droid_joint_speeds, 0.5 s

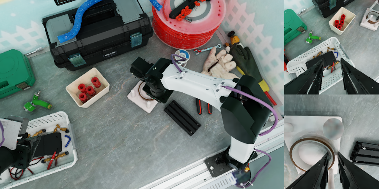R joints 28 116 84 -59 6 86, 338 -146 30, 3 -10 -99, -85 -53 3, 22. L joints 9 77 73 -59 23 38, 317 290 201, 47 -33 -82, -57 -82 0, 40. Camera 142 11 753, 29 -13 -95, -39 -92 0

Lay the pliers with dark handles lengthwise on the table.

[-0.02, -0.15, 0.42, -0.56, 0.02, -0.03, 0.75, 0.00, 0.00, 0.00, 0.00, 0.00, 0.00, 0.57]
